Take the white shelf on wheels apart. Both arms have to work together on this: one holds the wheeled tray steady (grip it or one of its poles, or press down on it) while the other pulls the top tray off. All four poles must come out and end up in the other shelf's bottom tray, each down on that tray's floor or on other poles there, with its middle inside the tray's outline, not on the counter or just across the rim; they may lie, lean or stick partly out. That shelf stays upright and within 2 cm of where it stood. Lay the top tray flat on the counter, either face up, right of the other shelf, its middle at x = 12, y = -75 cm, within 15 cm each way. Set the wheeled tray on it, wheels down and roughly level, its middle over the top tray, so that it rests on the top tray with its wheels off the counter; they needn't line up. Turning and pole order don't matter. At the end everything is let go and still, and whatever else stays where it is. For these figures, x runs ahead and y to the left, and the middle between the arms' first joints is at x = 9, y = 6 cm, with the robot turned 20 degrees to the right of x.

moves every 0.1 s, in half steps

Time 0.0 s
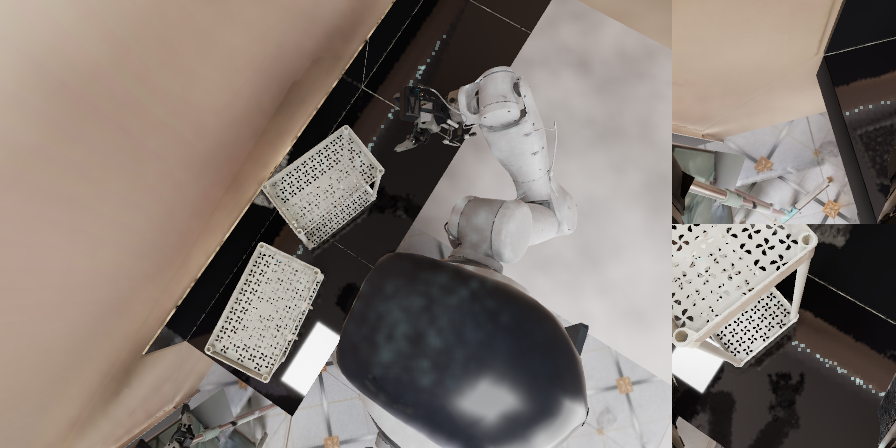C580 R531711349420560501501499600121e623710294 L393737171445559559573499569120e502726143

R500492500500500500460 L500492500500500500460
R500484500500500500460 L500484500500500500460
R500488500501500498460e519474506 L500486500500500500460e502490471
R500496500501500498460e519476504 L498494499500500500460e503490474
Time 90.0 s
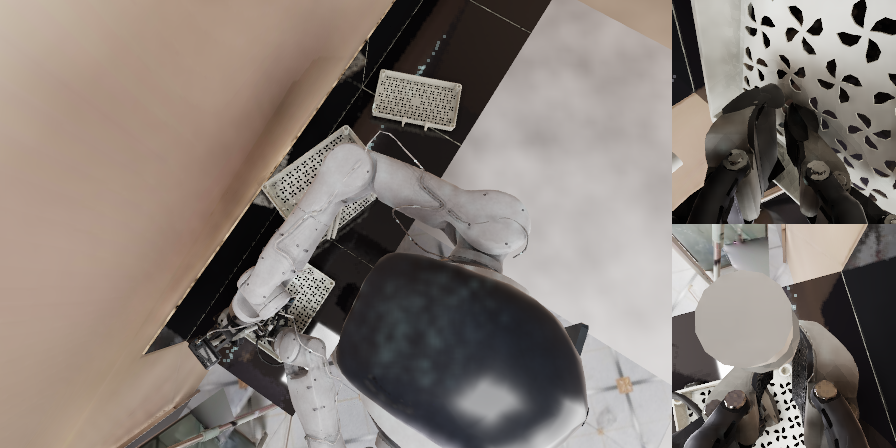C580 R423739216443564448432500574010e506678309 L438786222438577514573563474001e502724139

R500490488 L504504500501500498506
R501490489498498503490 L503500499500500500506
R501490489 L502498501500500500505
R500492491 L500498500500500500505
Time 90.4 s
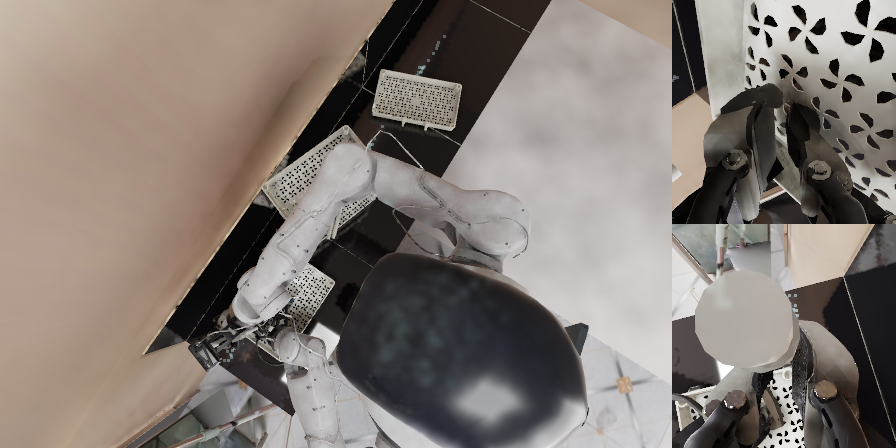C580 R423738215443563447432500573010e506678309 L438786222438577515573563475003e502724139

R498494495 L499496502
R498492495 L496494503502500501500
R497492494 L496492503
R498492495 L494490503
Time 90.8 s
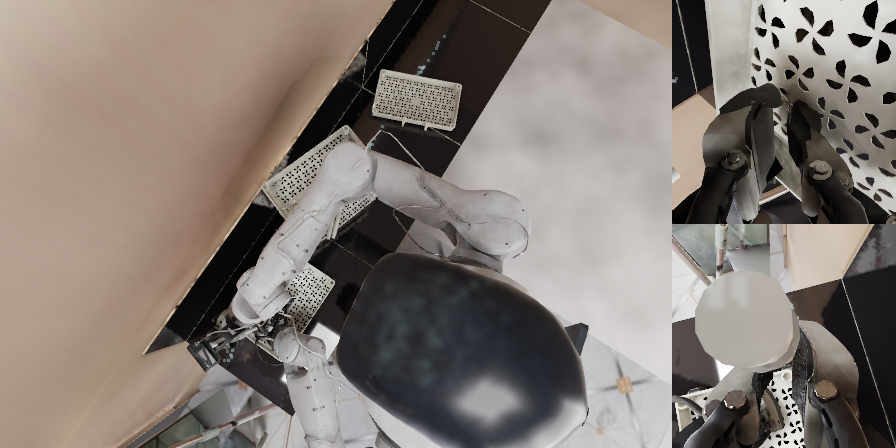C580 R423737215443563447432500573010e506677309 L438785223438577515573563476004e501724139

R498494495 L494490503501500503500
R499494493 L495492502
R499494493 L495492502501500503500
R500494491499498502490 L494492503503498504500
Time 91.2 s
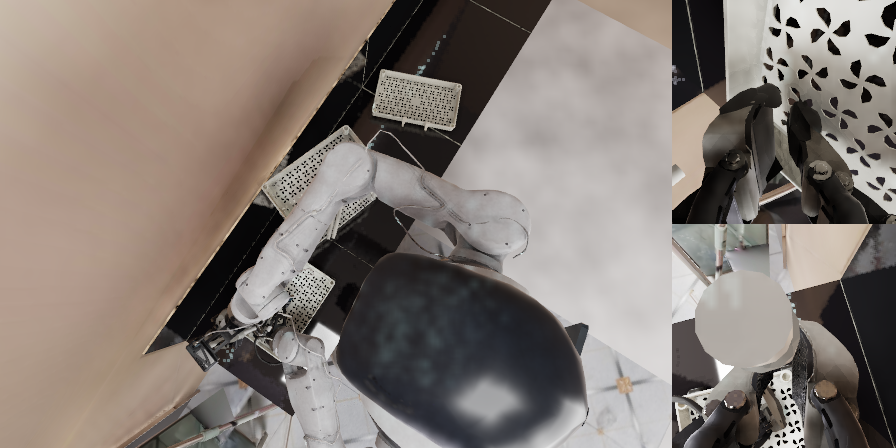C580 R423736215443563447432500573010e506677309 L437783223437576516573565476004e501724139

R500494491 L496494503
R502496492
R501498494
R501498494
R501498494
R501498494
R501498494
R501498494
R500498496
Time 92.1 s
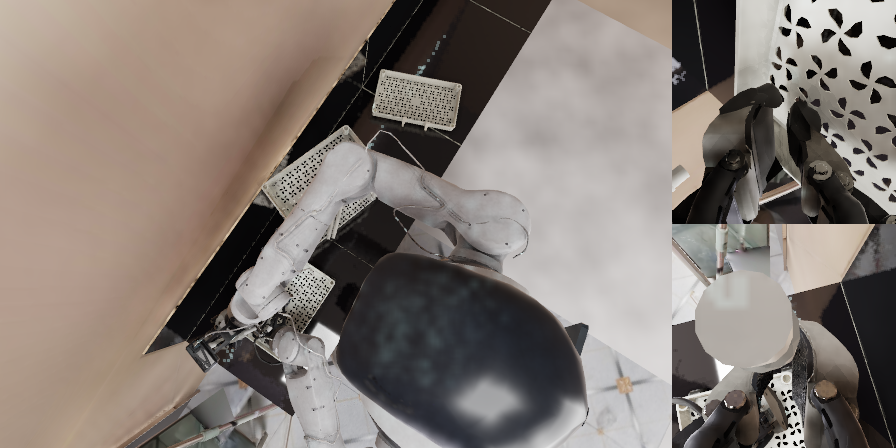C580 R423736215443562447432500573010e506677309 L436783223436575516572566477004e501724139

R500498496
hold
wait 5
R506504533504506493490e506488517
R527508616515520477490e524452555
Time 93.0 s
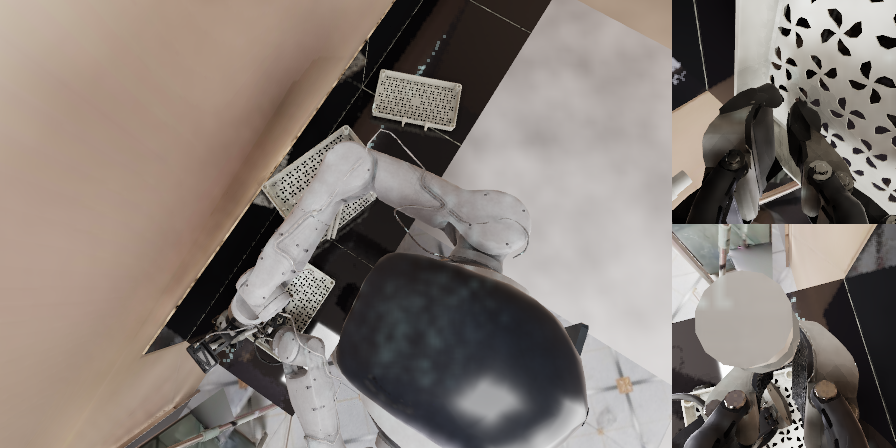C580 R425736218445566449433501575010e507674312 L436783223436575516572566477004e501724139

R559506710527538460490e554414597
R593490747529546452490e580396611
R617476708522542453490e588406596
R592476634511530467490e569438562
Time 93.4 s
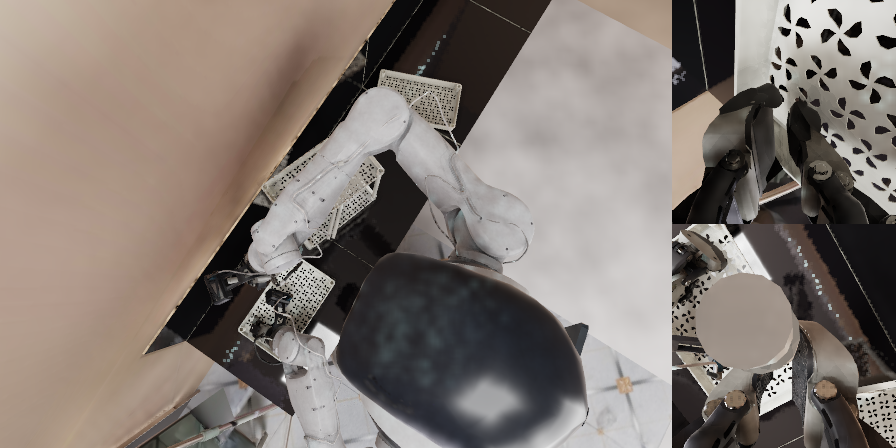C580 R444734258460588476458505591010e519658329 L436783223436575516572566477004e501724139

R541486558504512489490e533474528
R510498519
R502502508
R502502508
R502502508
R501502510
R501502510
R501502510
R501502510
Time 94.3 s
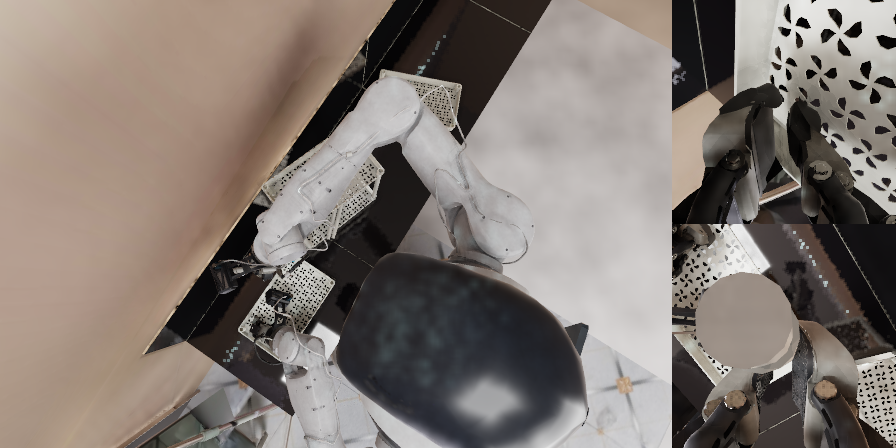C580 R447733262462590478460506592010e522655331 L436783223436575516572566477004e501724139

R501502510
R502502505
hold
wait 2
R520514497506494494490e496496495
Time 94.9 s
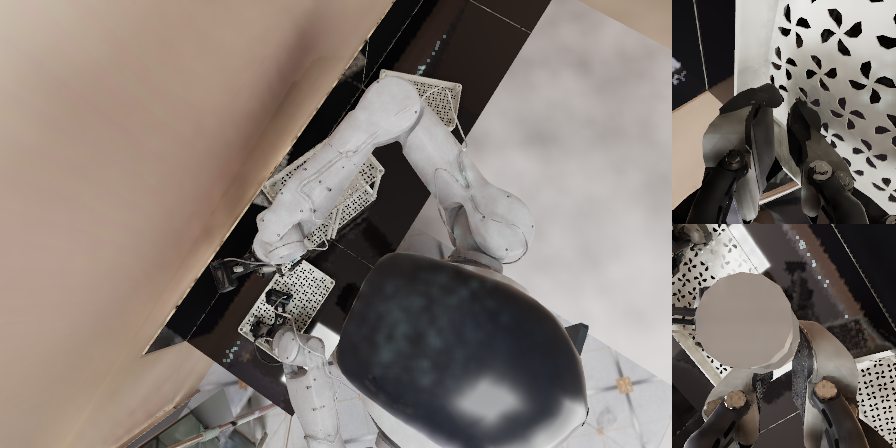C580 R448734263462590479461505592010e522654331 L436783223436575516572566477004e501724139

R570550486521476482490e481488480
R631590484541452468490e463476459
R683612504557434456490e451466440
R701604558569428451490e451458429
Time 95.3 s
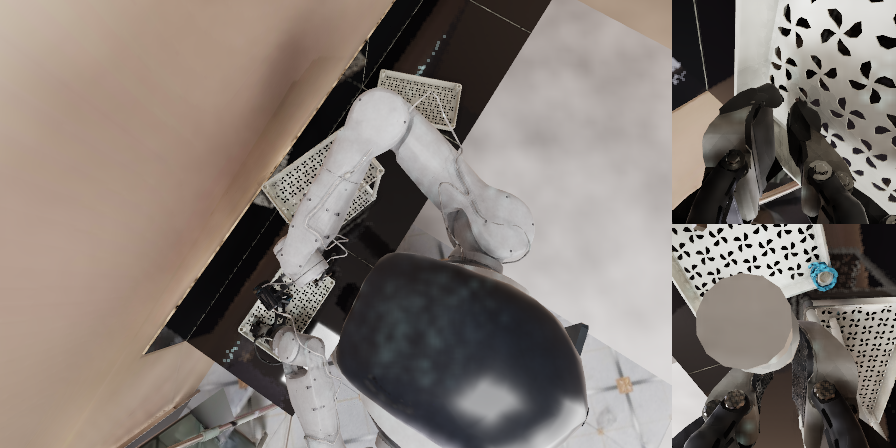C580 R477752266490599501431492572010e516650324 L436783223436575516572566477004e501724139

R690572607576430451490e455458424
R656534634575438457490e463462427
R611504625560452467490e473468439
R565492585540470479490e484478459
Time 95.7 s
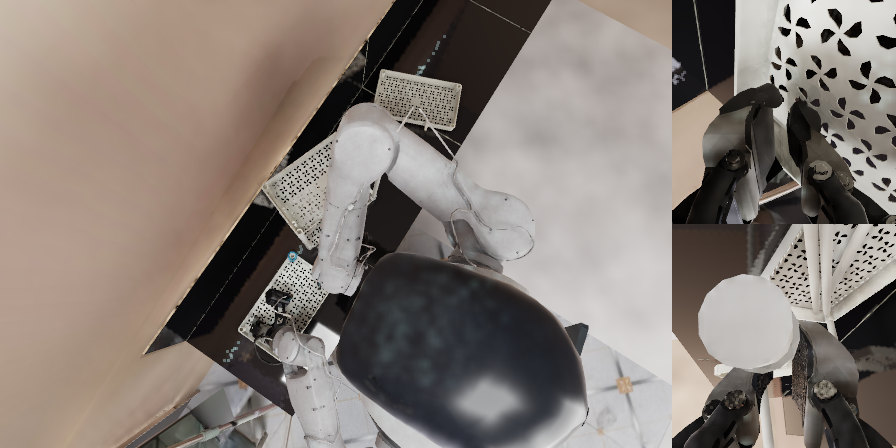C580 R504758288507590543408489538010e510643312 L436783223436575516572566477004e501724139

R523494533517486491490e491492479
R504500505504496497490
hold
hold
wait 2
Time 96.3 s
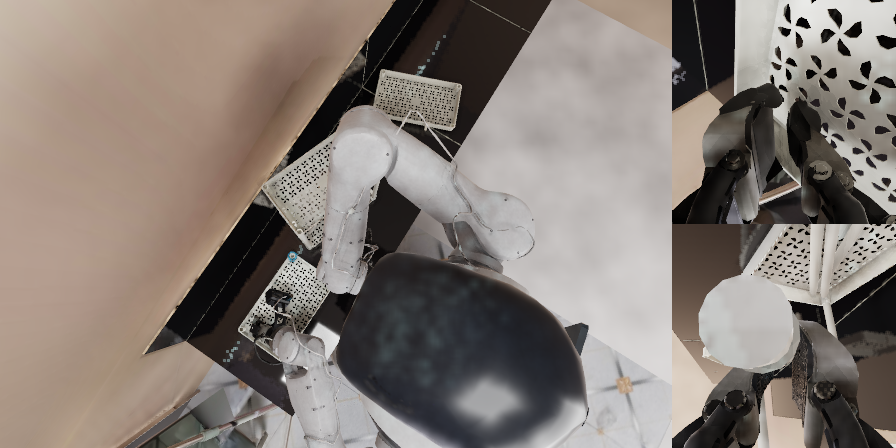C580 R507757293508586550406491532010e509642310 L436783223436575516572566477004e501724139

hold
hold
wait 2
R493518508501500503490e495510497
R479564537505500507490e481540489
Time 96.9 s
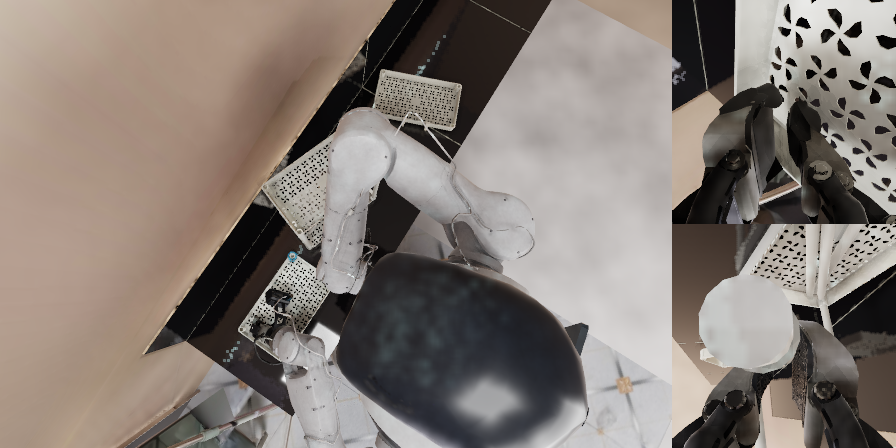C580 R505760295506586551406488532010e508645309 L436783223436575516572566477004e501724139

R470614570512496511490e470576481
R473634593515488513490e468598475
R479622587515482511490e475592475
R492580560510486506490e486566481
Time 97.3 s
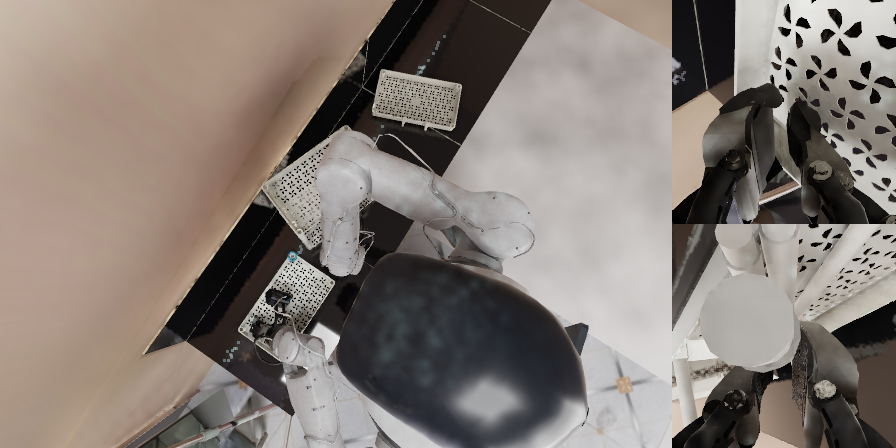C580 R499783311493581558405476522010e503660305 L436783223436575516572566477004e501724139

R501534523505494503490e494530490
R501508503
hold
hold
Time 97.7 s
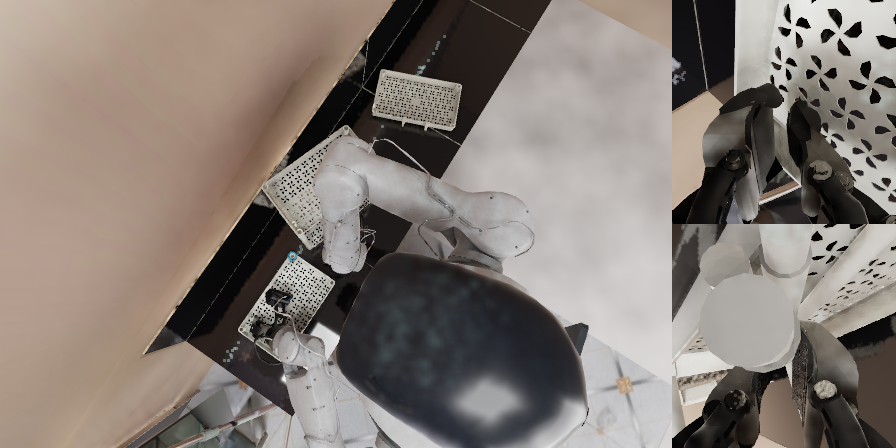C580 R498786313492580560405475520010e502663304 L436783223436575516572566477004e501724139

hold
hold
R501502498498500499517
R501500498498500499517
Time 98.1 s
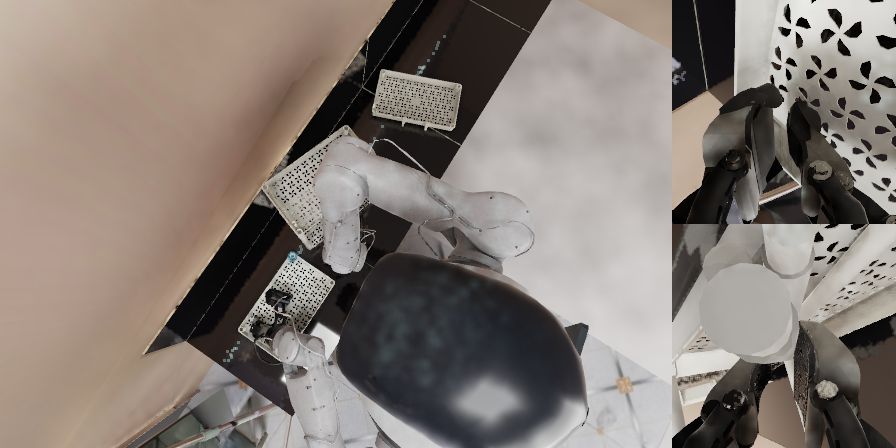C580 R498786313492580560405475520017e502662304 L436783223436575516572566477004e501724139

R502490492500500500520
R506482485500500500510
R505482482498500499506
R499488493
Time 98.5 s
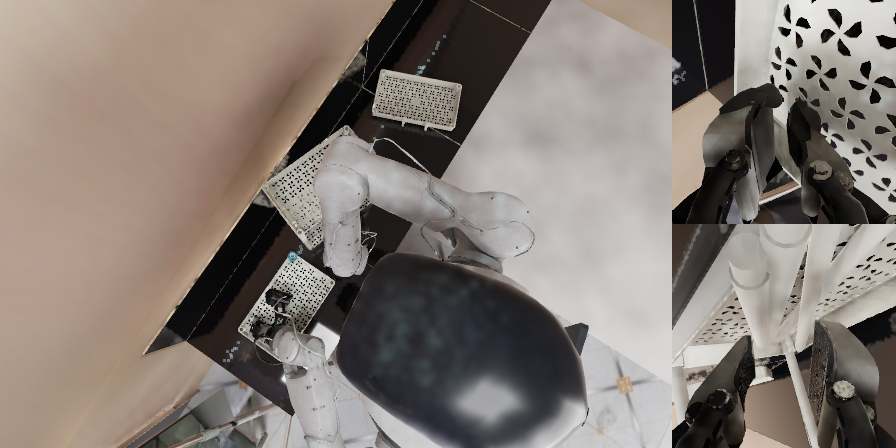C580 R499783310492580559405476520033e502661303 L436783223436575516572566477004e501724139

R498494499
hold
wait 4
L493466524508502502500e498502508
L478380580526502510500e495510529
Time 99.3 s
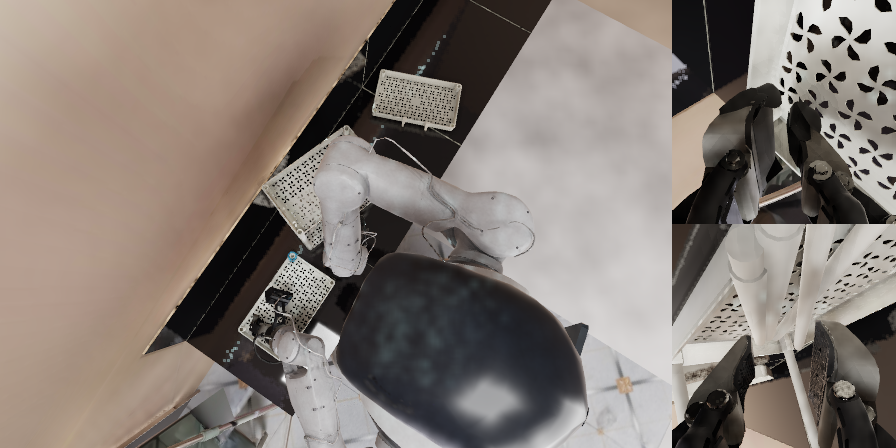C580 R499783310492580559405475520033e502660303 L436778227435574519571567479004e501725141

L463270626549500523500e493520558
L461188630565498532500e489522576
L478298568541498521500e491512548
L487302536538498522500e491508548
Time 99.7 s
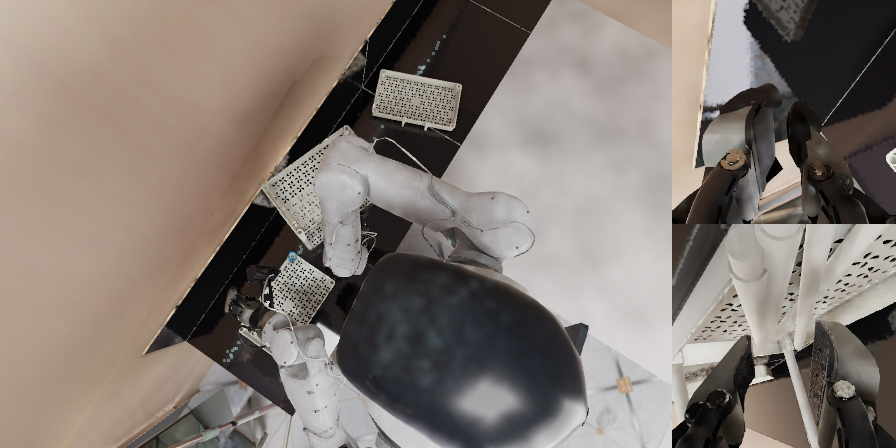C580 R499783310492580559405475520033e502660303 L431731246425552540559581505004e500728152

L496280516542496524500e495508554
L498302508540496523500e493506549
L499420497516498509500e495502520
L499482497
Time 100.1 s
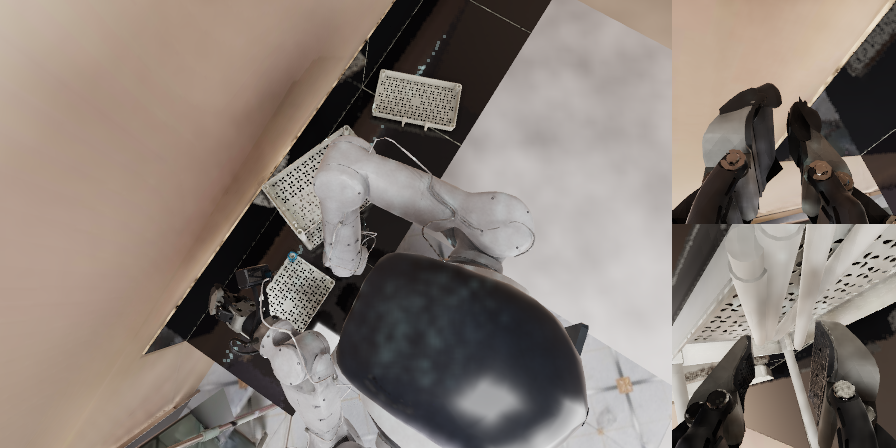C580 R499783310492580559405475520033e502660303 L430703248419535547550584522004e499729159

hold
hold
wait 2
R502484467491500500500e504484505
R505440393472498496500e515444518
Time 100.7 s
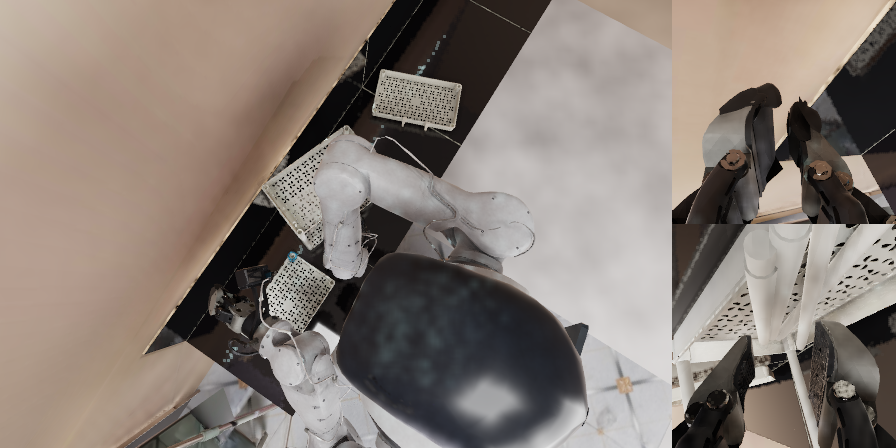C580 R500780304493583555405478521033e503658304 L430703248419535547550584522004e499729159

R504398342458494497500e527414529
R498402368465490501500e527424525
R496448442485494503500e515464513
R497486489
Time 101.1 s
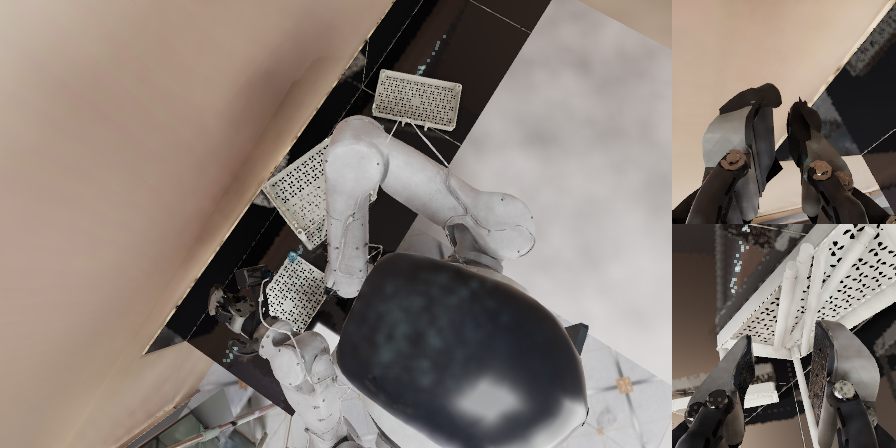C580 R500766284491592539404483520033e506646307 L430703248419535547550584522004e499729159

hold
hold
hold
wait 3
R496508482493500501500e500510504
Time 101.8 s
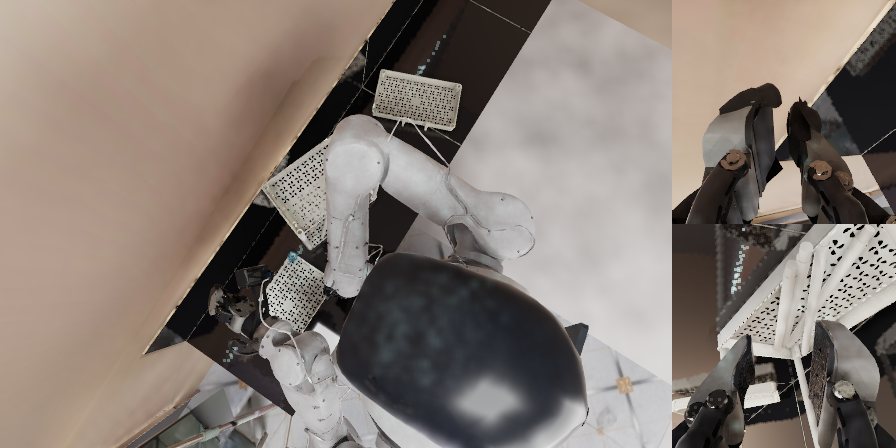C580 R500766283491592538404482521033e507648308 L430703248419535547550584522004e499729159

R489528430474500501500e498538515
R478550364451502505500e498576529
R467554318434508507500e503608536
R457542304424516508500e514628540
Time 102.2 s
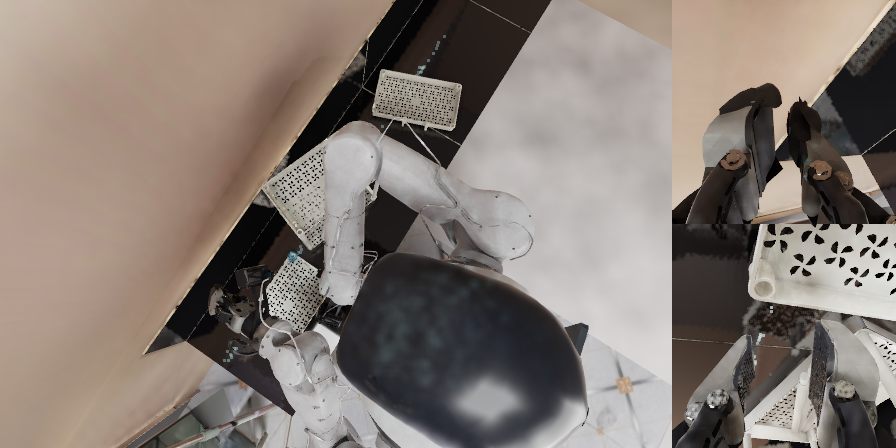C580 R493774255487599503405486529033e507662313 L430703248419535547550584522004e499729159

R447524317423522510500e529634539
R441512352431528509500e540630531
R441508396443530507500e546616524
R450508438459526504500e542590515
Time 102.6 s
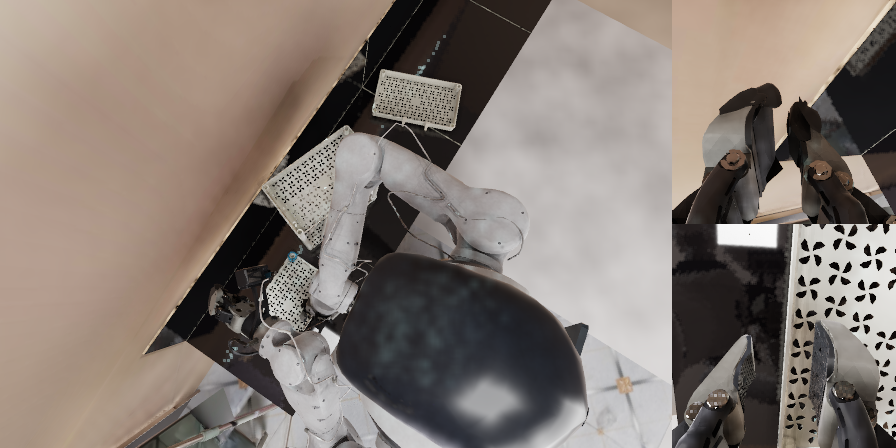C580 R480776227475589463413497550033e514685319 L430703248419535547550584522004e499729159

R471508470476516502500e530556508
R491506488490508501500e512524502
R500504496
hold
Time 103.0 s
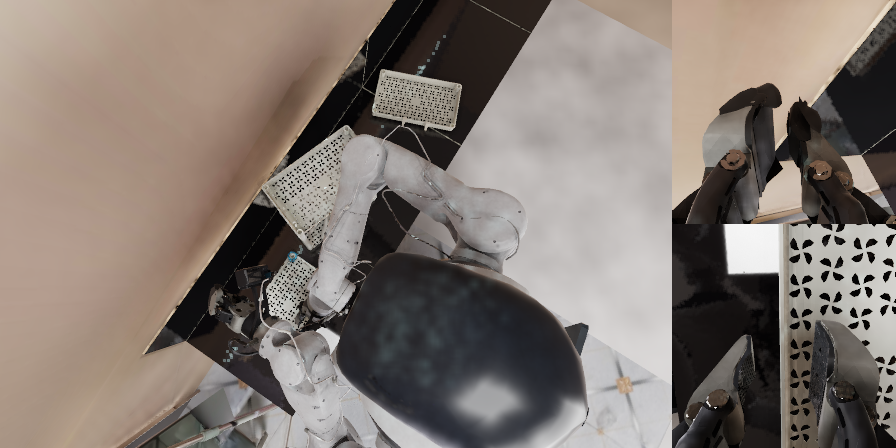C580 R478777225472586458416500555033e517691320 L430703248419535547550584522004e499729159

hold
hold
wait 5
R501510498500498500490
R501520498500500500490
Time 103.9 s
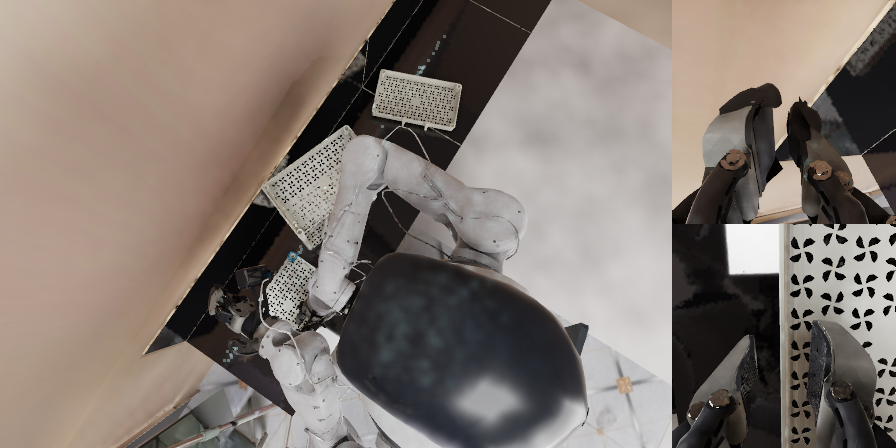C580 R478778225472586457416500555030e517691320 L430703248419535547550584522004e499729159

R501522498500500500494
R501520494
R501516494
R502514492
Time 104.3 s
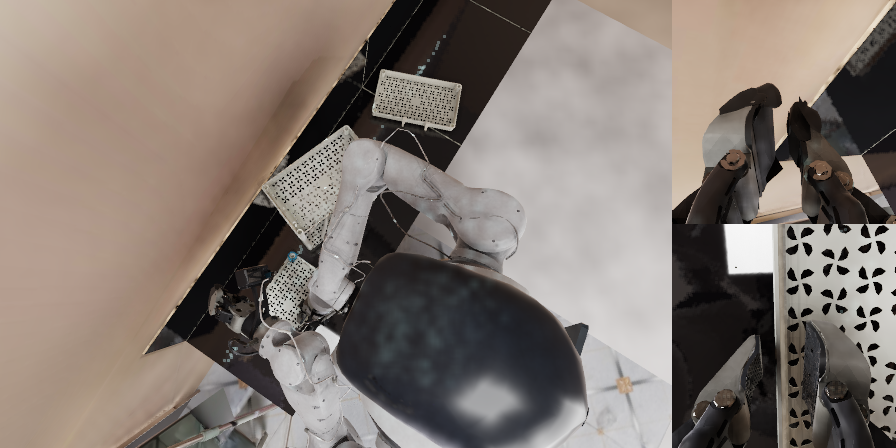C580 R478782226472586458417500556024e518693320 L430703248419535547550584522004e499729159

R502512492500498500490
R502510492500498500490
R501510494500498500494
R500508491
